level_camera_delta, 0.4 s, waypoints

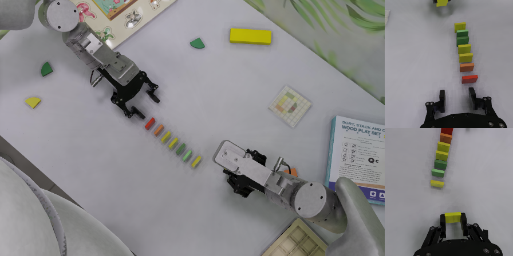R 84 951 137, -49 79 37, 45 -13 88, 24. L -99 982 274, 60 63 -50, -65 0 -76, 40. Camera 1004, 0 98 22, 100 0 0

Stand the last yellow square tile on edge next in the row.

R474513485510509527493 L500500500500500500500
